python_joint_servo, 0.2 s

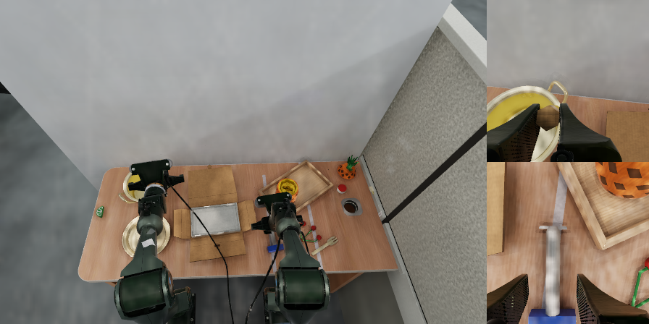R joints -3 79 -36 1 41 -11, 240 -154 64, 20 3 -98, 16 -99 0, 40. L joints 10 78 -44 1 4 1, 385 232 198, 83 17 -53, 18 -98 -4, 17. Camera -122 -37 1001, 56 -2 -83, -3 -100 0
right.servo_j([-0.049, 1.378, -0.630, 0.012, 0.719, -0.198])
right.gripper.move(0.040)
left.servo_j([0.172, 1.368, -0.770, 0.013, 0.061, 0.011])
left.gripper.move(0.017)

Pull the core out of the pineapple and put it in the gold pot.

right.servo_j([-0.046, 1.382, -0.630, 0.013, 0.718, -0.196])
left.servo_j([0.235, 1.440, -0.767, 0.024, -0.037, -0.009])
left.gripper.move(0.004)
